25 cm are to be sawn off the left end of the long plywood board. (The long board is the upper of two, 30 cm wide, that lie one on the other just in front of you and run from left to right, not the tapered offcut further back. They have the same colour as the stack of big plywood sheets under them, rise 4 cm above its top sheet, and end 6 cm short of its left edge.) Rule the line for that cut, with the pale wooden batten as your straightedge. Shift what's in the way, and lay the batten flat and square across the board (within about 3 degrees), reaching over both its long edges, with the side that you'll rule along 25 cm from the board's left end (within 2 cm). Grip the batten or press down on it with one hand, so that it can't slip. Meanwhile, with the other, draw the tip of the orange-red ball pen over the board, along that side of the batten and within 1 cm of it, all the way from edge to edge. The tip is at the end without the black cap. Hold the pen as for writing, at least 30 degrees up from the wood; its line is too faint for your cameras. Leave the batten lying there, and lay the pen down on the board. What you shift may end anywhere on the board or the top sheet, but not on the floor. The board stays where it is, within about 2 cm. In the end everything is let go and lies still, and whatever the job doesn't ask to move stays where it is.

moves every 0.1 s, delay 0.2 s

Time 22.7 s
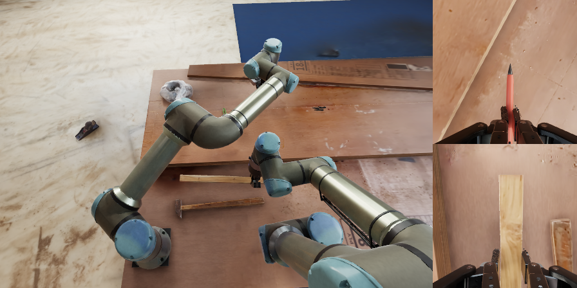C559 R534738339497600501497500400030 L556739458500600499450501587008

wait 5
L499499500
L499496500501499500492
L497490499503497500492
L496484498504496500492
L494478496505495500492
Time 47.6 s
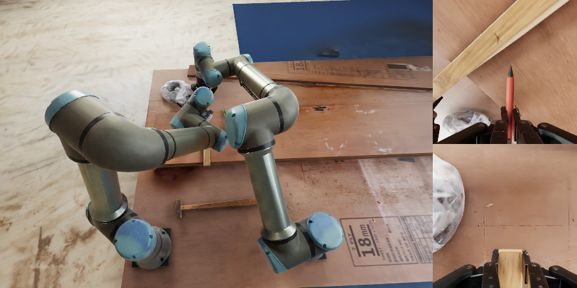C559 R480738459500600506600500504030 L461730426471585543437517424008

L494506490491496496492
L494508492490496496492
L494511491489497495492
L494511492488497496492
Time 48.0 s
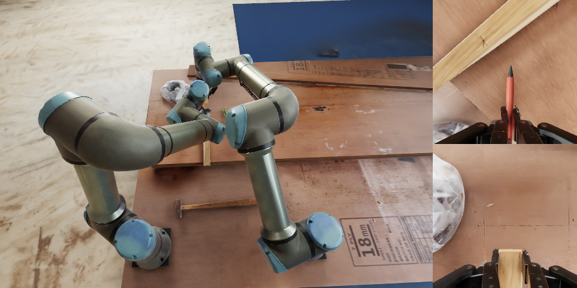C559 R480738459500600506600500504030 L458732422473591531441510420008

L495512493491497497492
L496513495493497498492
L498512497496498498492
L499510499
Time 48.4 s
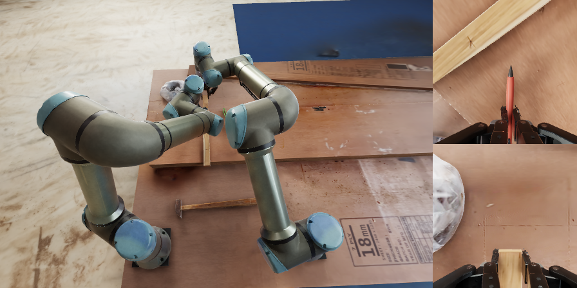C559 R480738459500600506600500504030 L456736419477596518445502417008

R500499500500500500531 L500506500499500500532
R500499500500500500531 L500504500499500500532
R500499500500500500531 L500501500500500500532
R500499501500500500521 L500500501500500500522
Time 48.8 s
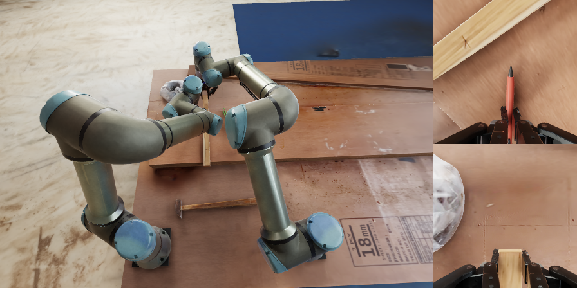C559 R480738459500600506600500504030 L456739418478596515446500416008

R500493501500500500509 L500494500500500500509
R500487500 L500488500
R501484500 L500483500
R500483500 L500482501
